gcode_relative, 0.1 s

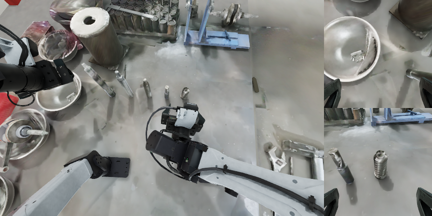R 222 -66 90, 92 -11 -38, -13 -99 -3, 97. L 271 358 200, 48 23 -85, 42 -91 -1, 97. Camera 77 -5 540, 31 4 -95, 5 -100 -2

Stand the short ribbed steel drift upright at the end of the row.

T1 G91 G1 X0.5 Y-0.4 Z0.2 A0.1 B0.0 C-0.1 S97.7
T2 G91 G1 X0.0 Y0.0 Z0.0 A0.0 B0.0 C0.0 S97.7
